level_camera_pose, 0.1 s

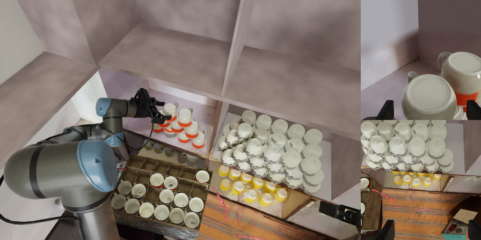R 408 593 173, 12 88 46, 96 2 -30, 88. L -60 812 698, 81 47 34, 39 1 -92, 87. Camera 1002, 0 78 62, 100 0 0
R602648293512588546596502470088 L485703424581547534539501408087

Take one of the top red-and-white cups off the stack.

L487704426582547533538500407087
